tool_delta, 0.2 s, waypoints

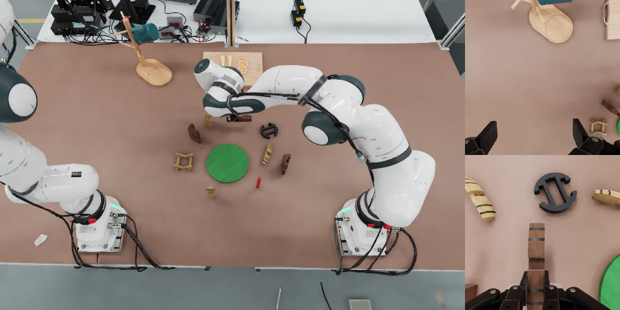R 3 1045 710, 34 94 2, 4 0 -100, 21. L -487 627 822, -3 100 -4, 100 2 -5, 90. Camera 1123, -1 90 44, 100 1 0

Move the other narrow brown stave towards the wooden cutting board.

R471501524499500503480 L500500500
